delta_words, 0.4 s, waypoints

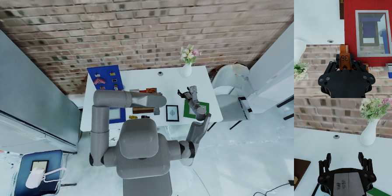R 271 1000 607, -28 28 92, 96 -1 29, 70. L 44 991 570, -5 79 61, -100 1 -8, 26. Camera 1220, -1 88 47, 100 1 0

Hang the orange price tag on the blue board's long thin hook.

L up 3 near 1 close 26
